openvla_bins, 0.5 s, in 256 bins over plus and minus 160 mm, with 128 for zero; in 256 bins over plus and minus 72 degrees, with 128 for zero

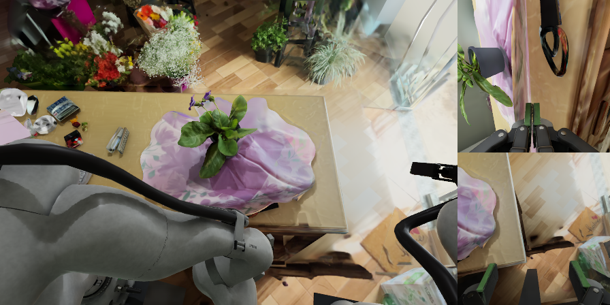R 478 46 620, 10 0 100, 98 16 -10, 85. L 11 219 869, -3 -40 92, 1 92 40, 0. Camera 976, 0 -48 -88

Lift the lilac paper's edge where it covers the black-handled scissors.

128 128 128 128 128 128 254 125 47 133 136 128 128 1
